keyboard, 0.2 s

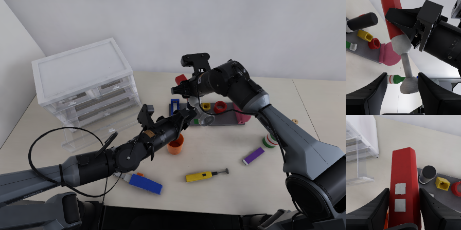R 57 450 383, -28 81 51, 94 13 31, 43. L 46 427 256, 70 31 65, 38 -92 3, 46. Camera 709, 1 85 53, 100 -1 0

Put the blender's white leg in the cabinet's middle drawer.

R> x43 L> d4 k2 q2 l2 x1
